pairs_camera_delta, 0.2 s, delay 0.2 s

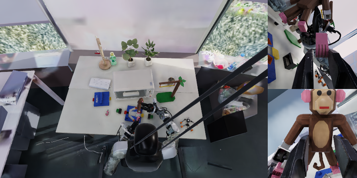R 50 125 1072, -93 -29 -24, -5 -55 83, 32. L 27 232 1044, 62 -76 19, 29 0 -96, 16. Camera 1137, -1 -47 -88

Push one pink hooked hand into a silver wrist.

R: position x=+0 y=+0 z=+0 rotation rx=+0.0 ry=+0.1 rz=+0.0 grip=-32 | L: position x=+18 y=-13 z=-6 rotation rx=+0.2 ry=+5.8 rz=-1.1 grip=-16
